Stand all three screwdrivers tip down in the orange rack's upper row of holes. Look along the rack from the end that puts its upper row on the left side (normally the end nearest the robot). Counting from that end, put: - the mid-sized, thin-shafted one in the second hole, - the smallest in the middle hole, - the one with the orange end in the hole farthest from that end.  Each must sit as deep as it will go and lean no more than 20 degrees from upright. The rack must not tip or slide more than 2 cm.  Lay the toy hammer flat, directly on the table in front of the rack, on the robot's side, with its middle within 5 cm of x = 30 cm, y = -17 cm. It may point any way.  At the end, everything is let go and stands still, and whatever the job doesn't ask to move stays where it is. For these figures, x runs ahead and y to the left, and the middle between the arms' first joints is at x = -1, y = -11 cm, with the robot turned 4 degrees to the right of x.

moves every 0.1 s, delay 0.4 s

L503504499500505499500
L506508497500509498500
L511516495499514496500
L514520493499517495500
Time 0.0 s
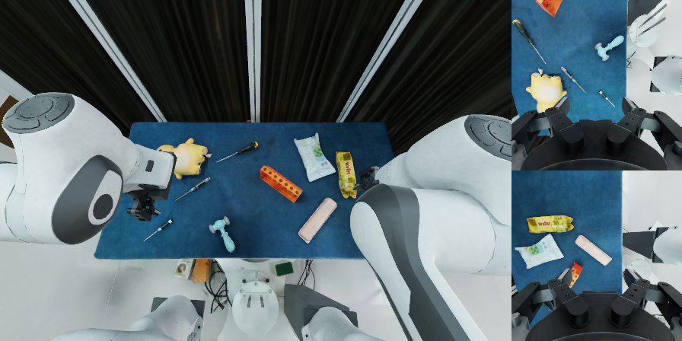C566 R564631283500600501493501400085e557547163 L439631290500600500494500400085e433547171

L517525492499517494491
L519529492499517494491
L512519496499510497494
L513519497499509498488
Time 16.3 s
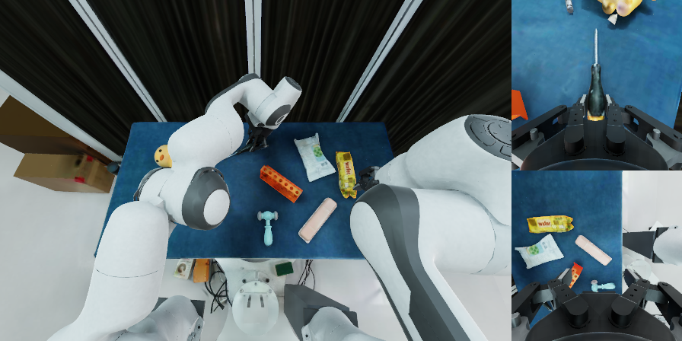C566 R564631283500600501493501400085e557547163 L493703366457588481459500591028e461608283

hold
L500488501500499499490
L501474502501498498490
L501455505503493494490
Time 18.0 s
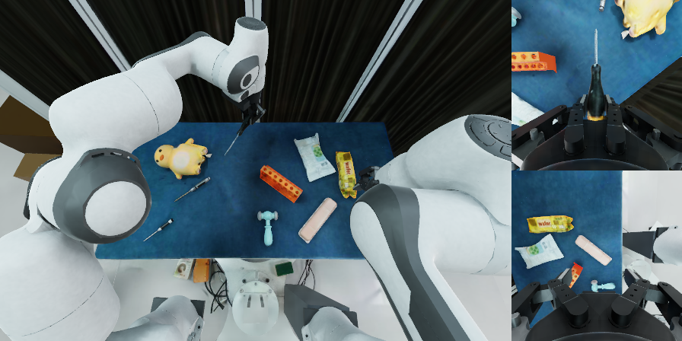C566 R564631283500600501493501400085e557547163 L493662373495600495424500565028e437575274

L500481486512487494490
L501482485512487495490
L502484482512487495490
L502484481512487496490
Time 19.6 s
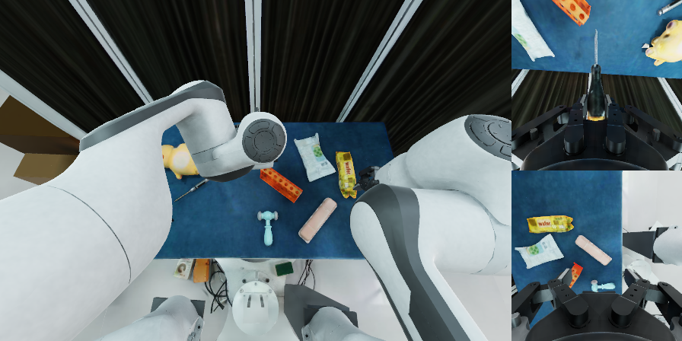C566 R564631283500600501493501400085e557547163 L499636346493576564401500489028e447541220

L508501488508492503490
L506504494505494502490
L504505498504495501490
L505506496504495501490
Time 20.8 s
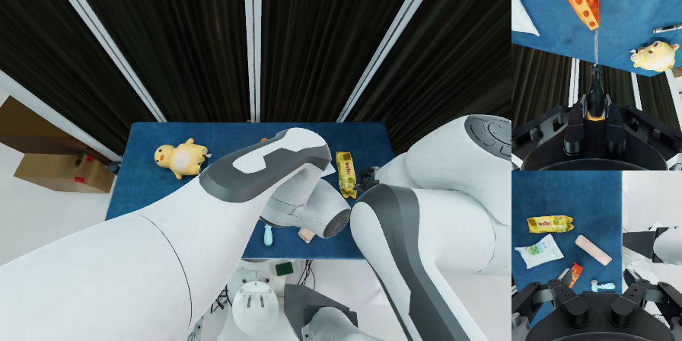C566 R564631283500600501493501400085e557547163 L506641332464553577409499458028e449542224

L500498502
L500498501
hold
hold
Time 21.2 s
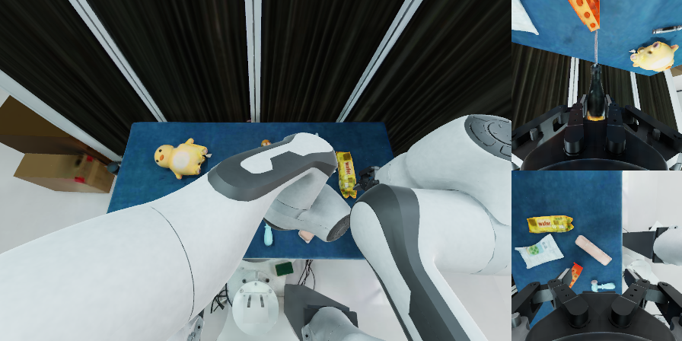C566 R564631283500600501493501400085e557547163 L507641331462551577410500457028e449542226

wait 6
L503500501498499499490
L506499502497499499490
L505500503
L502501501
L500507499
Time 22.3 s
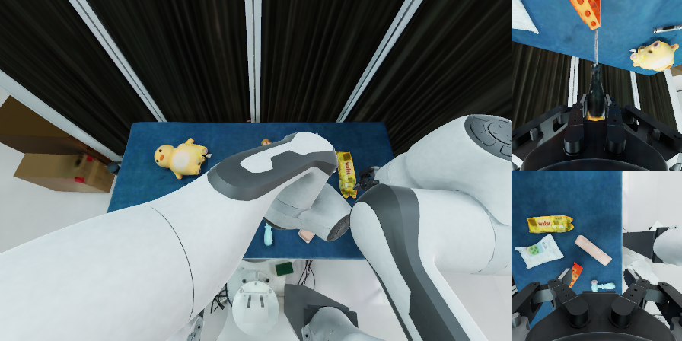C566 R564631283500600501493501400085e557547163 L507641331462551577410500456028e449543226

L500509500
L500521501
L500530501
L501522501
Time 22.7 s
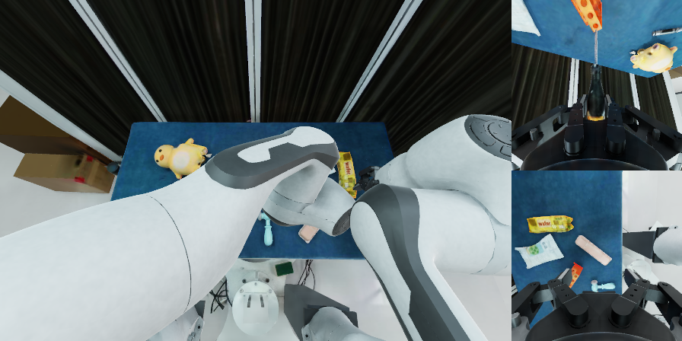C566 R564631283500600501493501400085e557547163 L508641332462553576410499455028e448543228

L500518501
L501514502
L501522500
L500515501
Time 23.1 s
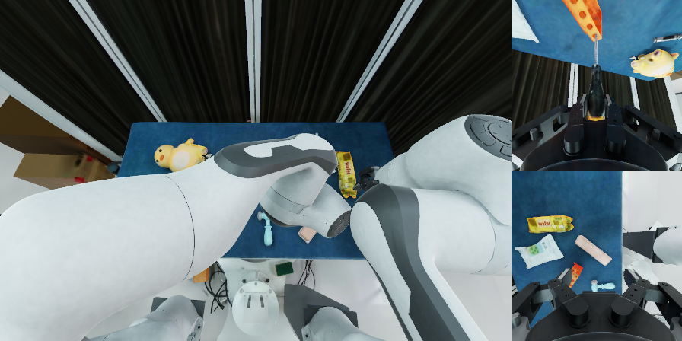C566 R564631283500600501493501400085e557547163 L508650331462554575410499455028e447546237

L500508502
L502507501
L501512500
L500512501
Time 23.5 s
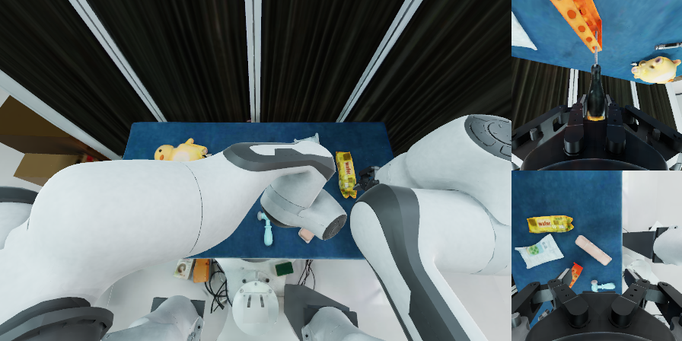C566 R564631283500600501493501400085e557547163 L508657331462554575410499455028e446549244

L500508501
L501507500
L501508500
L501506501
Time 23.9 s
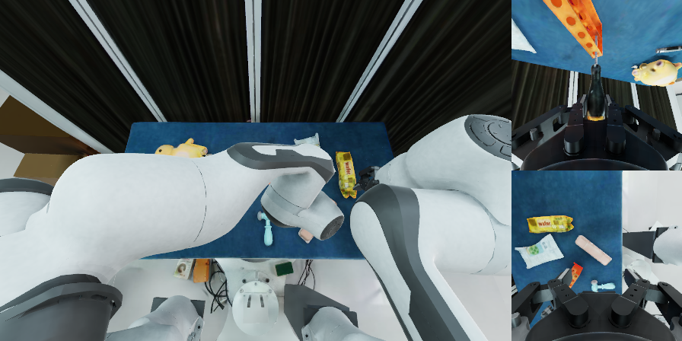C566 R564631283500600501493501400085e557547163 L508660332462553575410499455028e446551247

L501503501
L501501501
L500502500500501500532
L500503500500501500532
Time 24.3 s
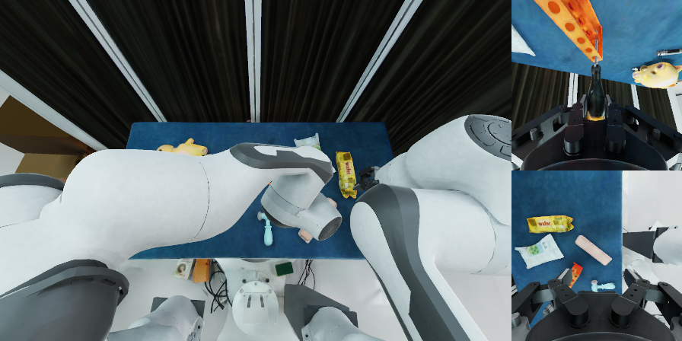C566 R564631283500600501493501400085e557547163 L508662331462553576410499455028e447552249

L500502500500501500532
L500502500500500500523
L500502500500500500514
L500502500500500500505
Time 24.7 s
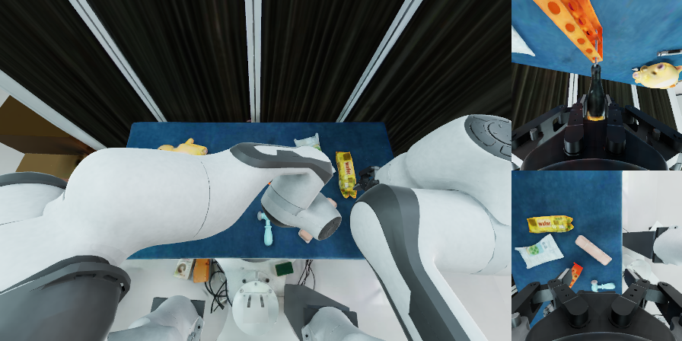C566 R564631283500600501493501400085e557547163 L508663332462553576410499456028e447552250

L501502500
L501502500
hold
hold
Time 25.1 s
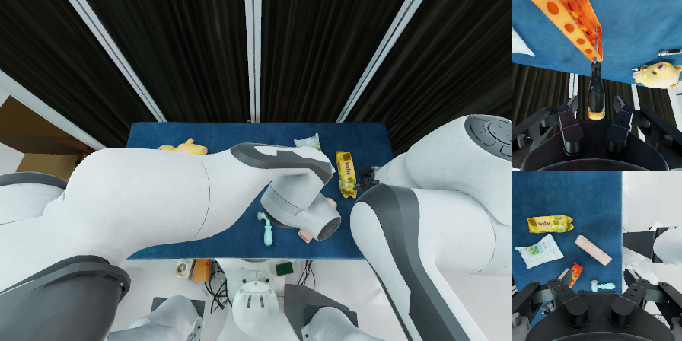C566 R564631283500600501493501400085e557547163 L508663332462553576410499456060e447552250

hold
L504493490
L507484479499500499500
L504476468492500496500
L497475466486500493500
L488480476482500492500
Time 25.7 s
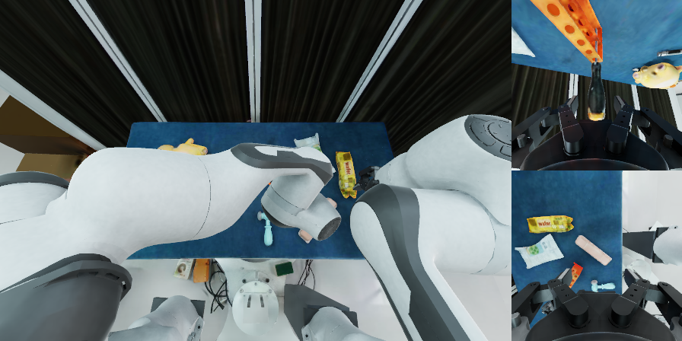C566 R564631283500600501493501400085e557547163 L509663331462553576410499456060e447551248

L486486480482500492500
L486491481482500491500
L485491481482500491500
L481494483481501491500
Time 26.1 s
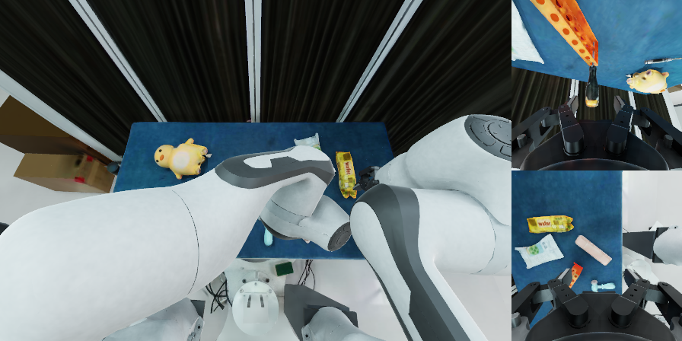C566 R564631283500600501493501400085e557547163 L510655320466565568410500456060e448544230

L479497485482501491500
L477497486483501491500
L476496485483503492500
L475499486483506493495
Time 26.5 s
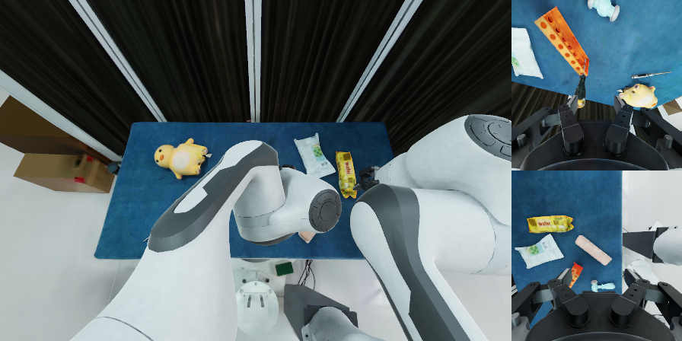C566 R564631283500600501493501400085e557547163 L506650314474581552410499456060e455541203

L475501489484508492495
L475503490485510493495
L477503490485511494500
L477503491486512496500
